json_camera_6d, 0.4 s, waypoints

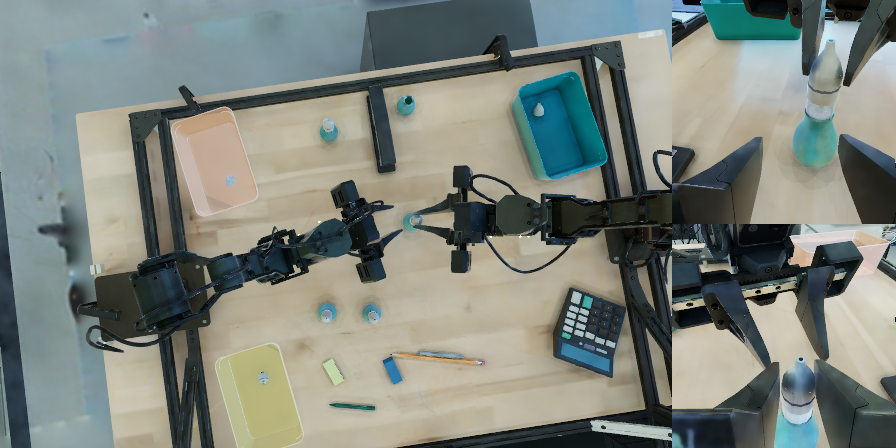R 155 -8 915, -92 -1 38, 4 -100 6, 19. L 103 -5 944, 87 -28 41, 32 95 -4, 42. Camera 1009, 0 -6 -100
{"right": {"position": [0.155, -0.008, 0.915], "rotation": [-0.380, -0.065, -0.922, 0.035, -0.998, 0.056], "gripper": 0.019}, "left": {"position": [0.103, -0.005, 0.944], "rotation": [0.374, -0.167, -0.912, 0.322, 0.946, -0.041], "gripper": 0.042}}

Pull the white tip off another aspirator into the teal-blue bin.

{"right": {"position": [0.155, -0.008, 0.915], "rotation": [-0.380, -0.066, -0.923, 0.036, -0.998, 0.056], "gripper": 0.005}, "left": {"position": [0.111, 0.010, 0.950], "rotation": [0.362, -0.152, -0.920, 0.289, 0.956, -0.045], "gripper": 0.042}}
